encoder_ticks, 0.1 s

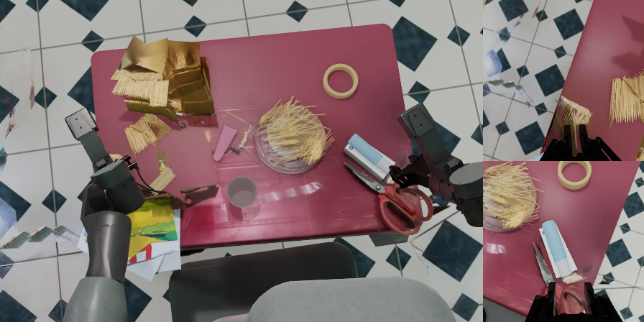R joints -25 40 -5 -111 25 52 6, 316 -286 125, 40 15 -90, 35 -94 0, 37. L joints -3 15 16 -74 -54 38 41, 418 295 22, 39 16 -91, 37 -93 0, 11. Camera 104 65 1286, 22 -3 -97, -14 -99 0
1767,2501,1986,789,2329,2642,2120,37,2016,2215,2232,1202,1438,2484,2518,11

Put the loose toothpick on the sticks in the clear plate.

1767,2501,1986,789,2329,2642,2120,38,2014,2215,2236,1210,1441,2480,2513,10
